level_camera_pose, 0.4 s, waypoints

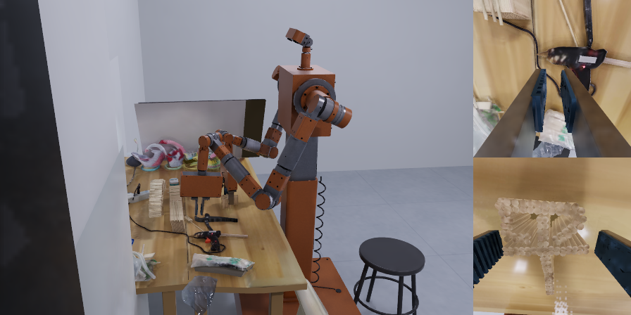R -36 858 1804, 1 100 0, -25 0 97, 85. L -148 773 1501, -10 99 -2, 98 10 17, 13. Camera 901, 0 34 94, 100 0 0
R491714701501600500475500597085 L463693625490599498598510517013

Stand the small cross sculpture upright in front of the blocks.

R491693708492600498476500597084 L463693625490599498598510517012
